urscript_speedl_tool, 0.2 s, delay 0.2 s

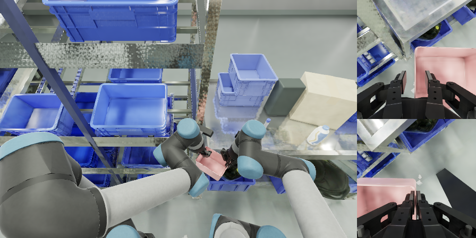R 240 776 395, -10 99 3, 79 10 -60, 3. L 110 767 455, 27 94 20, 80 -10 -59, 32. Camera 946, 0 75 66, 100 0 0

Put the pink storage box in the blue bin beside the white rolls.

speedl(in_tool([0.000, 0.000, 0.000, 0.00, 0.00, 0.00]), a=5) # right
rq_move(255) # right
speedl(in_tool([-0.002, 0.001, 0.006, 0.00, 0.00, 0.00]), a=5) # left
rq_move(159) # left
